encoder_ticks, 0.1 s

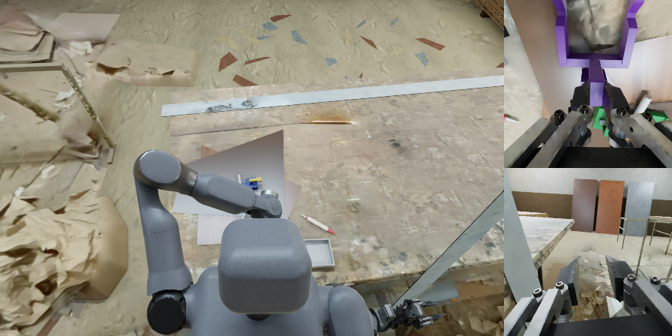R joints 51 -77 -126 125 27 19 72, 37 -657 78, 14 -99 0, -97 -14 18, 34. L joints 120 80 -94 -118 -10 -3 59, 316 -37 71, 14 -2 -99, 18 98 0, 14. Camera -113 31 1141, 57 -2 -82, 0 -100 2
2628,1174,612,3465,2357,2265,2869,34,3415,2960,977,708,1931,2013,2724,14

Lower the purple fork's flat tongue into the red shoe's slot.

2628,1174,612,3465,2357,2265,2869,34,3415,2959,977,708,1929,2017,2725,0
